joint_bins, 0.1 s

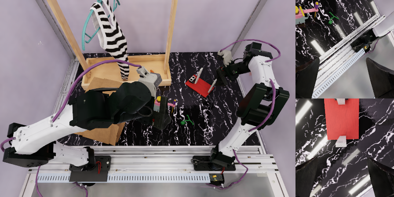R joints -20 111 100 -63 -31 -61, 412 -387 155, 40 41 -82, 71 -70 -1, 88. L joints -75 76 96 -58 -14 -41, 113 -23 347, 45 -67 -60, -55 -73 41, 88. Camera -118 7 853, 51 2 -86, 0 -100 -2

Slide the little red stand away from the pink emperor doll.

128 128 128 128 128 128 252 128 128 128 128 128 128 255
